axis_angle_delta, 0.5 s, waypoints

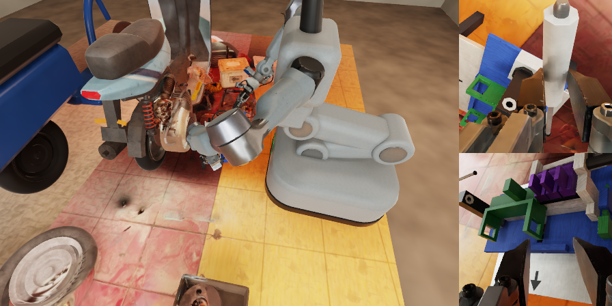R 303 -175 257, 44 71 -56, 48 -71 -52, 33. L 311 226 241, 0 -37 -93, 70 66 -26, 17. Camera 63 880 1126, 16 -63 -76, -97 -25 0

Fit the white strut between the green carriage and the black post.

right position: 0.0 0.0 0.0; rotation: 0.82 0.06 0.57 0.1; gripper: 3.3
left position: 1.5 -9.3 0.9; rotation: 0.00 -0.03 -1.00 19.3; gripper: 0.0
